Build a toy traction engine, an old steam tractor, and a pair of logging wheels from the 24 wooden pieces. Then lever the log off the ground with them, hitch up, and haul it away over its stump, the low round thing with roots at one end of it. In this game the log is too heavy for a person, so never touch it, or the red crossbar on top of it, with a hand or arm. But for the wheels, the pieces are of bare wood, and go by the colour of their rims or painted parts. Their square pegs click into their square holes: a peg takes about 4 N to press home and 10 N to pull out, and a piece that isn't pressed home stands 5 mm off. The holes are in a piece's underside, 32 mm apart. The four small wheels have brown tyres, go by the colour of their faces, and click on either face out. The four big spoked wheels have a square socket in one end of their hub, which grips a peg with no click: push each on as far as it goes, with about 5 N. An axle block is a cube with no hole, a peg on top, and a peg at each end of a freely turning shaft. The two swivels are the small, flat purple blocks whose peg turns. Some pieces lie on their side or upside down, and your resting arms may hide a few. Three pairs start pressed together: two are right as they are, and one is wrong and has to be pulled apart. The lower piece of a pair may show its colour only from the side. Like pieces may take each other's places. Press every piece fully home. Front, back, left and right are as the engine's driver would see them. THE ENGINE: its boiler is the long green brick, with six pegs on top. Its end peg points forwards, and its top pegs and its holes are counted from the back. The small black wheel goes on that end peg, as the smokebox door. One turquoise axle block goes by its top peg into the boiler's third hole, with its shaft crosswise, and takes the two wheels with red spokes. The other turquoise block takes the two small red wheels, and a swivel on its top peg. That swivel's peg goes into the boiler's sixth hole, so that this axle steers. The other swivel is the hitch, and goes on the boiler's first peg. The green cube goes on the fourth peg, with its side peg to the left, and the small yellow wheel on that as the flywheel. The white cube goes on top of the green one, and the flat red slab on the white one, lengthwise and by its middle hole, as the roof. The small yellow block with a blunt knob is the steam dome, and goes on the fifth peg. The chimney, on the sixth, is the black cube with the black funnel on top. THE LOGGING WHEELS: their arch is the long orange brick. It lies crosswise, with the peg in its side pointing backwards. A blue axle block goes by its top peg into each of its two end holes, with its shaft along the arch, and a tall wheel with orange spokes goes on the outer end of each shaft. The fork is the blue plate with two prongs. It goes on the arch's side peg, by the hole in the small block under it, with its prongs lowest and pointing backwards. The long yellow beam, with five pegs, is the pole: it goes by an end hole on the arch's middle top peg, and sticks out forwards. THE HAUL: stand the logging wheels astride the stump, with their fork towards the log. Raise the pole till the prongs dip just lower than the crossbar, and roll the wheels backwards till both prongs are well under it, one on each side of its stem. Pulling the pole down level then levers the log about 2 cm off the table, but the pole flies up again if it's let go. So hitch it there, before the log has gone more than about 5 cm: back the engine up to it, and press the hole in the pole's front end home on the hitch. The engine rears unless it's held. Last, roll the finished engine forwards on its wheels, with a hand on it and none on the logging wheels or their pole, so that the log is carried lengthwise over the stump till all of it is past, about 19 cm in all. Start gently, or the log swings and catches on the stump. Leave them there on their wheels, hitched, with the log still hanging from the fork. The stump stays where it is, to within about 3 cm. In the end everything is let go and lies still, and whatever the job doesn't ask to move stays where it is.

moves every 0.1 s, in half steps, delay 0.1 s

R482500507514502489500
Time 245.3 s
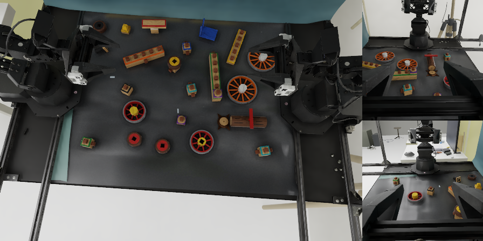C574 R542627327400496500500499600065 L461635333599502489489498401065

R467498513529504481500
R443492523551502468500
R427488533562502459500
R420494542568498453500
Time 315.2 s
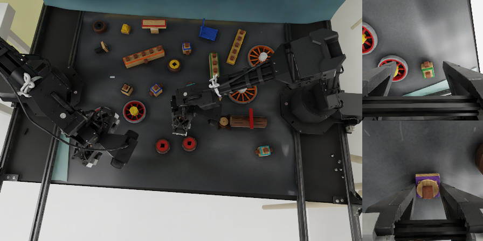C574 R505702313507600507483508402030 L443666285498600496458495410063

R538396444498492508490
R571400423498488508490
R594416414498484504490
R608432417498484504490
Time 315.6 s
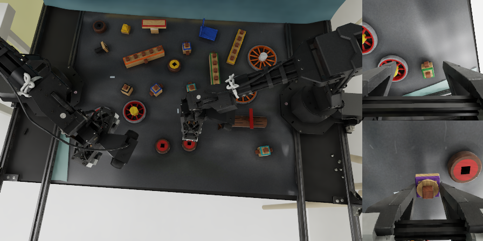C574 R515688302504600506490507401030 L443666285498600496458495410063

R619442427498484504490
R625450438498484504490
R632458448498484504490
R636468460500484502490
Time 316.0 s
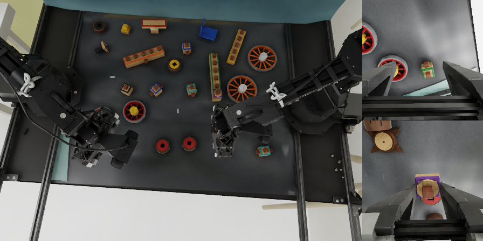C574 R537679290503600506500506400030 L443666285498600496457495410063

R641474470500482502490
R643494484500482502490
R642508494498482502490
R610536499498488500490
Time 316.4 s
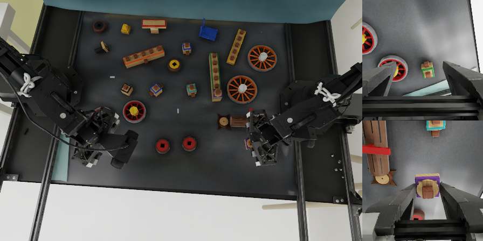C574 R562677286501600507512506401030 L443666285498600496457495410063

R580558498500492500490
R548564498
R530562497
R514540497
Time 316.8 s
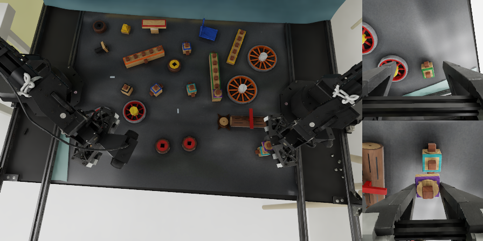C574 R573686286500600506515506401030 L443666285498600496457495410063

R506522500
R502510500
R502508502
R502508502
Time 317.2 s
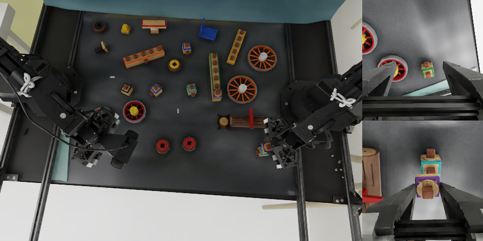C574 R573688285500600506515506401030 L443666285498600496457495410063

R502504502
hold
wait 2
R504502494500502500490
R508504490500506500490
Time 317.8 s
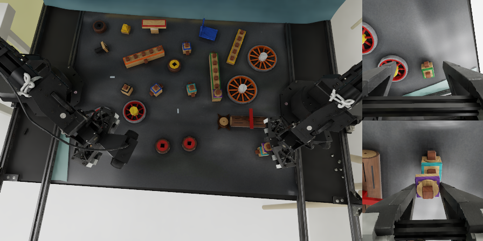C574 R574689285501600507514506401030 L443666285498600496457495410063

R508508492
R504510496
R500510500
R500510500
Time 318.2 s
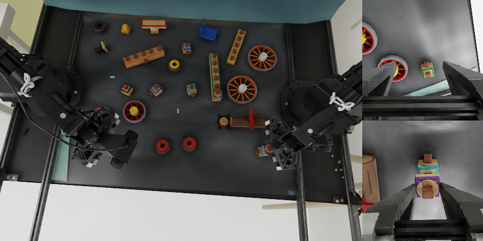C574 R575690284501600507512506401030 L443666285498600496457495410063

R500508502
hold
hold
hold
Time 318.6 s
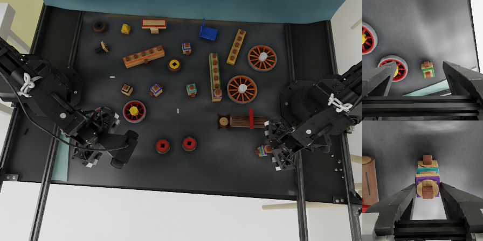C574 R575691284501600507512507401030 L443666285498600496457495410063

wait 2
R500500500
R500502498
hold
R500504498
R500504498
R500504498
R500504500
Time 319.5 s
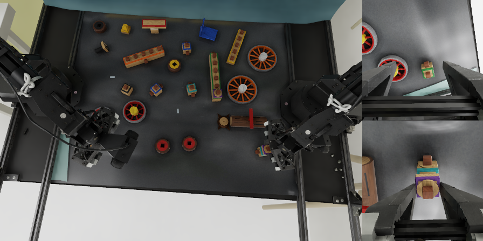C574 R574692284501600507512507401030 L443666285498600496457495410063

R502506500
R500506498
R500506498
R500506498
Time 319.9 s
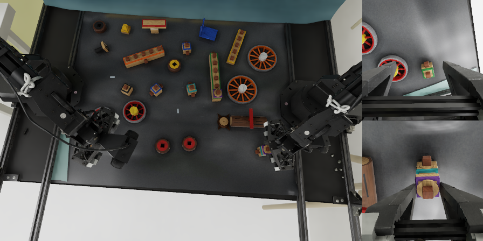C574 R574693284501600507512507401030 L443666285498600496457495410063

R502508500
R502506500
hold
hold
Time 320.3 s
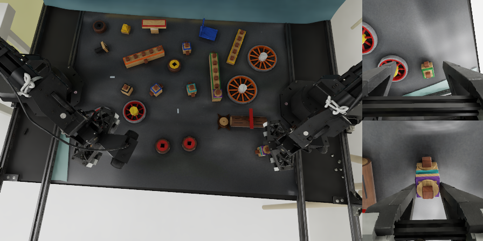C574 R574694284501600507512506401030 L443666285498600496457495410063

hold
R500508500
R500512500
R502516500
R502518500500498500490
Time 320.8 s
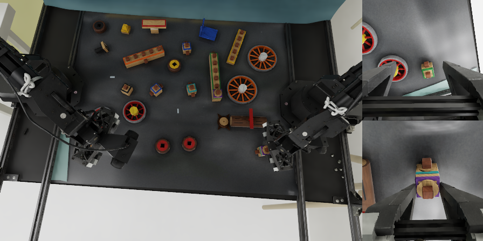C574 R574695284501600507512506401030 L443666285498600496457495410063

R500512500
R500512500
R500510498
R500510500
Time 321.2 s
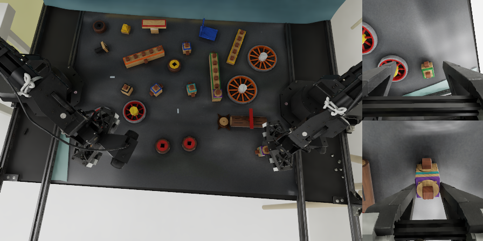C574 R574695284500600506512506401030 L443666285498600496457495410063

R500500500
R500486500
R500488500
R500490500
R496490496
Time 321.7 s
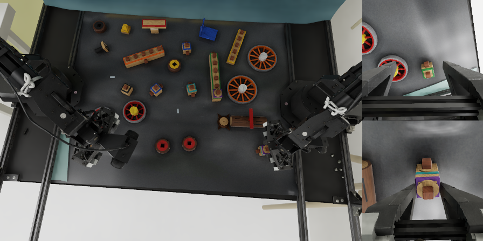C574 R575695285502600507512507401030 L443666285498600496457495410063

R496492496
R496492494
R494492494
R496494496
R496494496
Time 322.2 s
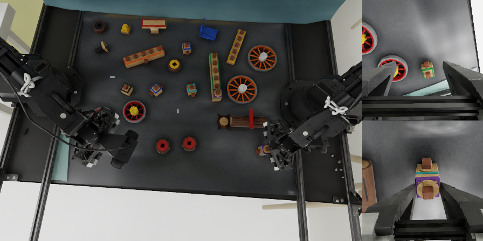C574 R575694285501600507512507401030 L443666285498600496457495410063

R498496496
hold
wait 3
R494476494496504502490 L523520487492506492492
R490450490492510504490 L547538474483512483492
